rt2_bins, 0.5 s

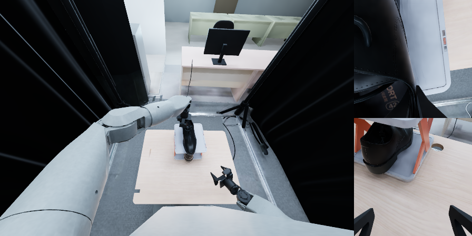R 316 -257 144, 78 37 -50, 44 -90 2, 88. L 630 -22 254, -17 3 -98, 18 98 0, 6. Base. Head 0 52. Camera 160 55 995, 58 -3 -81, -1 -100 3

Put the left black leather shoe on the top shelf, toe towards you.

0 128 128 128 128 128 128 0 129 129 123 129 128 128 255 128 128 128 128 128
